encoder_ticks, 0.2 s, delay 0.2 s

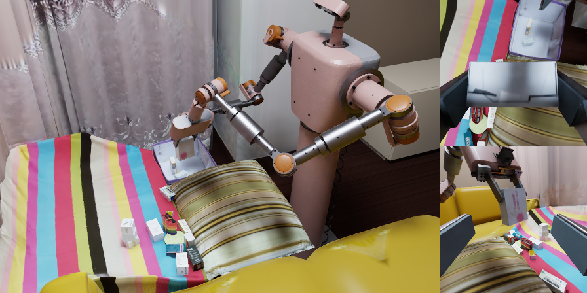R joints 111 -67 -108 -79 127 52 -85, 507 -169 251, 44 88 17, 90 -42 -14, 78. L joints -151 -100 144 -73 -53 85 14, 570 -42 290, 11 -50 -86, -98 -22 0, 65. Camera 863 1184 1122, -28 -78 -56, -94 33 0
3315,1282,819,1154,3490,2635,1080,78,331,913,3683,1221,1441,3013,2207,65

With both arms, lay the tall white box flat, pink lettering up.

3400,1131,844,1378,3644,2879,885,78,248,875,3643,1255,1317,3101,2350,60
